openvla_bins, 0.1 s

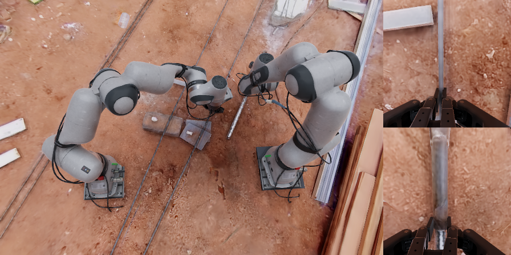R 348 -222 1375, 0 29 96, 91 40 -12, 27. L 117 -94 1314, -1 30 95, 91 40 -11, 9. Camera 1263, 0 -29 -96

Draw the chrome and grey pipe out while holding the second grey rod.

128 128 128 128 128 128 1 128 128 128 128 128 128 0
